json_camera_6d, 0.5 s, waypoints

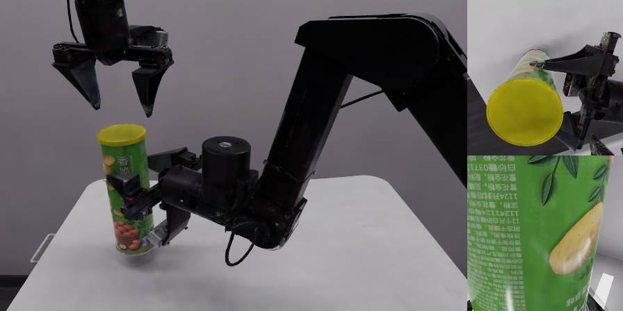R -162 22 593, -86 -24 46, -51 37 -77, 65. L -162 -73 547, 4 86 52, 93 15 -32, 88. Camera 447, 0 -91 -42
{"right": {"position": [-0.162, 0.022, 0.593], "rotation": [-0.012, 0.897, 0.441, -0.515, 0.373, -0.772], "gripper": 0.065}, "left": {"position": [-0.162, -0.073, 0.547], "rotation": [0.355, -0.495, 0.793, 0.934, 0.149, -0.324], "gripper": 0.088}}

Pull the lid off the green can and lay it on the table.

{"right": {"position": [-0.159, 0.058, 0.609], "rotation": [0.037, 0.908, 0.417, -0.514, 0.375, -0.772], "gripper": 0.025}, "left": {"position": [-0.167, -0.036, 0.567], "rotation": [0.349, -0.503, 0.791, 0.936, 0.147, -0.319], "gripper": 0.088}}
